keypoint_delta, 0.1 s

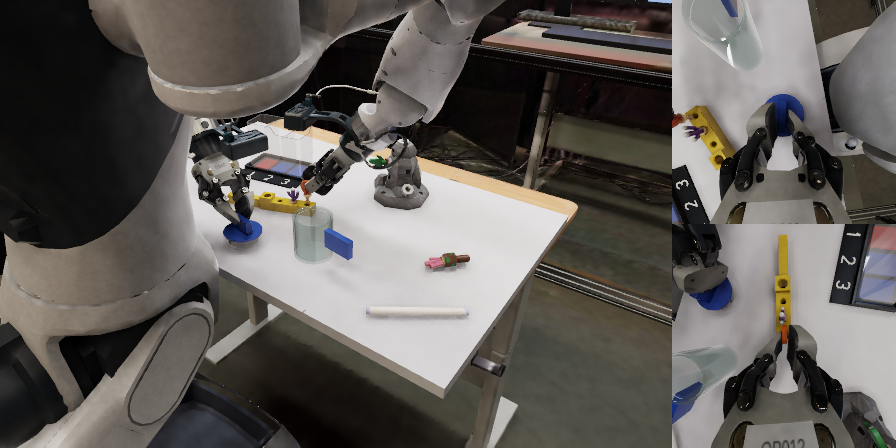R -47 439 836, -65 74 16, 29 6 95, 5. L -159 446 739, 45 74 -49, -74 0 -68, 12. Camera 490, 0 53 85, 100 0 0

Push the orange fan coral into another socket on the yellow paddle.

R499505500502500504499499494 L500500500509500509491500492
